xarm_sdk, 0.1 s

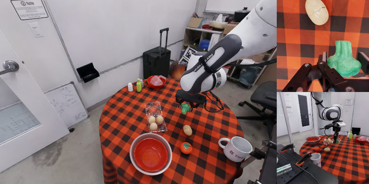R 571 -100 106, 0 3 -100, 95 31 1, 54. Camera 366 445 674, 59 -51 -63, -69 -73 -5
arm.set_servo_cartesian([570.9, -99.7, 106.3, 179.3, -1.7, 108.0])
arm.set_gripper_position(550)

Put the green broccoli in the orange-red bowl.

arm.set_servo_cartesian([554.4, -9.6, 118.5, 179.9, -0.4, 112.0])
arm.set_gripper_position(147)
